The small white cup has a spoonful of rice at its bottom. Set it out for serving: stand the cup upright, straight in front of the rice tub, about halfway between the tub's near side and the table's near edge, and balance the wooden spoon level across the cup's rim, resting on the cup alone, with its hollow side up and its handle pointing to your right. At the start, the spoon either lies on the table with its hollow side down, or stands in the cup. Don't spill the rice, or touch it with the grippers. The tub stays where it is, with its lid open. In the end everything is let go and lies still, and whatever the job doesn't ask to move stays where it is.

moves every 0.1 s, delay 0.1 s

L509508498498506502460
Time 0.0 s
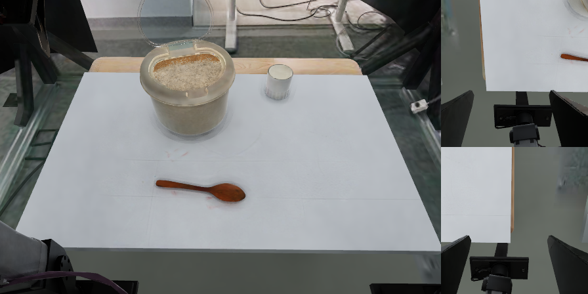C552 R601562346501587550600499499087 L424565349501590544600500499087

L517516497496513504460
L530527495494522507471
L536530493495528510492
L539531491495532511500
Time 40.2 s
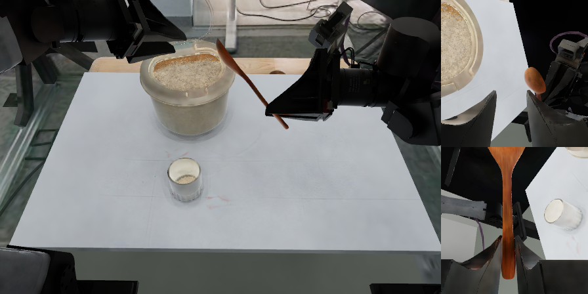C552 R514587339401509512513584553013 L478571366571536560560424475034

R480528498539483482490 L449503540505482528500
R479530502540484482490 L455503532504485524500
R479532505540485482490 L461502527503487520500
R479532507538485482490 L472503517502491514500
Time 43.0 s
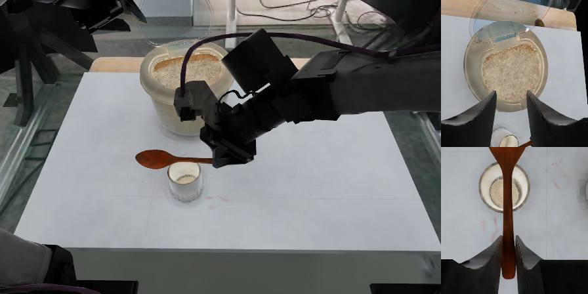C552 R493616335432573506504497600013 L460572380541553574586450488034

hold
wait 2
R500506500502500501490
R501511500503500501490
R503516499503500500490
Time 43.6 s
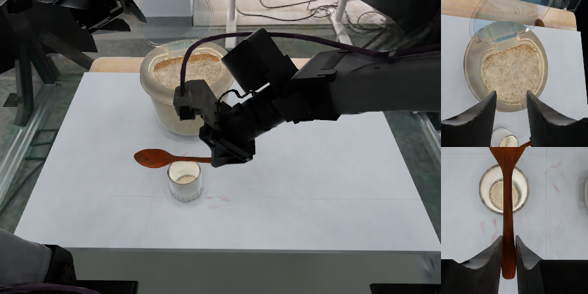C552 R492616336430571506504495600013 L460572380541553574586450488034

R509523495502500497490
R508521495501500497490
R508519496501501497490
R508517497501501497490
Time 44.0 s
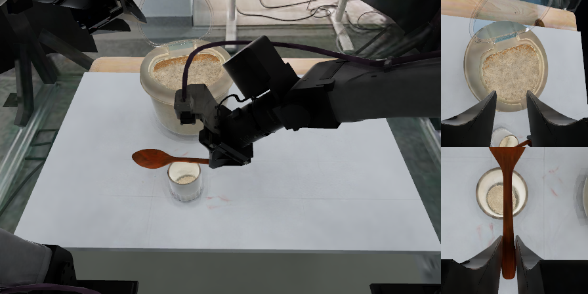C552 R491618336428569508504493600013 L460572380541553574586450488034

R508517497500501496490
R508516497500501496490
R508515497500501496490
R508513497500501497490
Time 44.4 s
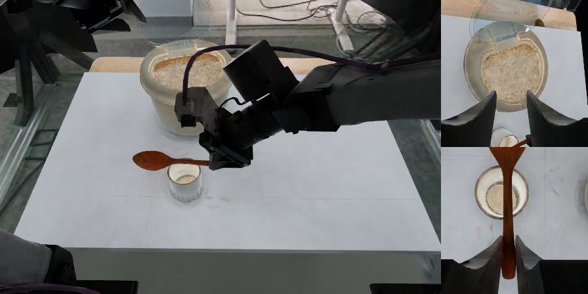C552 R491619336428569507504493600013 L460572380541553574586450488034

R508512497501501497490
R508512497500501497490
R508512497500501497490
R506508498
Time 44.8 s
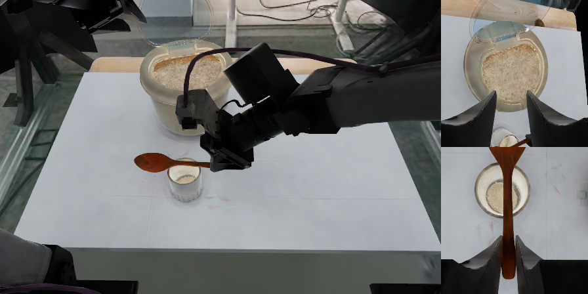C552 R492621336429570507504494600013 L460572380541553574586450488034

R503504499
hold
hold
hold
